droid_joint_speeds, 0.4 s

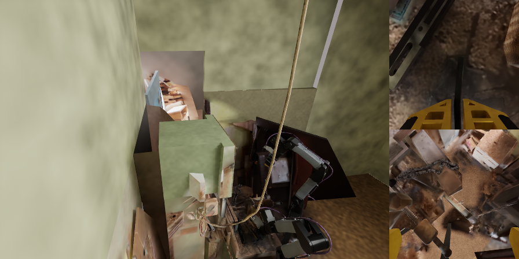R joints -12 76 99 -83 -6 -12, 274 -270 382, 50 0 -86, 2 -100 1, 93. L joints -40 68 15 -10 -10 -20, 189 107 58, 46 -15 -87, -31 -95 0, 5. Camera 82 961 1201, 52 -73 -44, -81 -58 0

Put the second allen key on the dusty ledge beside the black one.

[0.00, 0.00, 0.00, 0.00, 0.00, 0.00, 0.00, 0.37, -0.44, -0.07, -0.24, 0.20, 0.37, 1.00]
